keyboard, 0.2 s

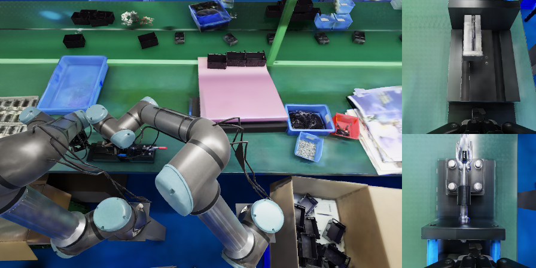R -386 951 448, 0 100 0, -1 0 -100, 0. L -575 982 476, 35 94 0, -1 0 -100, 0. Camera 1039, 0 87 49, 100 0 0

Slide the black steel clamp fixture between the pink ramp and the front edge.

L> f1
